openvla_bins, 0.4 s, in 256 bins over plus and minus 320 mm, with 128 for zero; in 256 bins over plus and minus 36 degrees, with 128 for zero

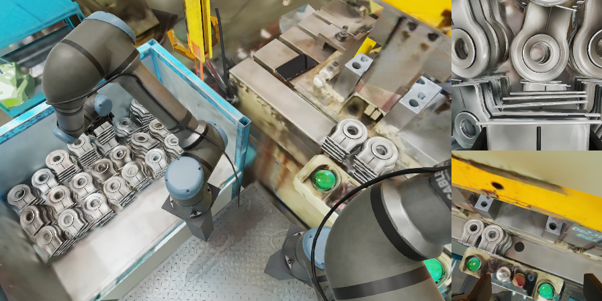R 545 -2 270, 23 2 97, 88 42 -21, 88. L -578 -96 1263, 2 48 88, -71 63 -33, 85. Camera 1261, 1 -46 -89

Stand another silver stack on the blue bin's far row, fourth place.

128 128 128 128 128 128 255 127 130 130 128 129 128 128
